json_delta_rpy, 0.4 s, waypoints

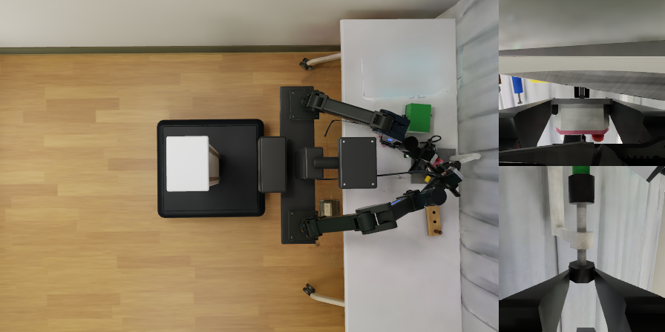R 542 -1 261, 71 69 -16, -69 72 0, 28. L 548 3 56, 84 -53 -13, 53 85 0, 68. Camera -266 -50 1983, 2 2 -100, 100 1 2

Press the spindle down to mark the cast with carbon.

{"right": {"position": {"x": -0.6, "y": -0.8, "z": 26.5}, "rotation": {"roll": -0.1, "pitch": 0.4, "yaw": 0.0}, "grip": 0.19}, "left": {"position": {"x": 11.5, "y": -4.4, "z": 1.0}, "rotation": {"roll": 0.0, "pitch": 0.0, "yaw": 0.4}, "grip": 0.59}}
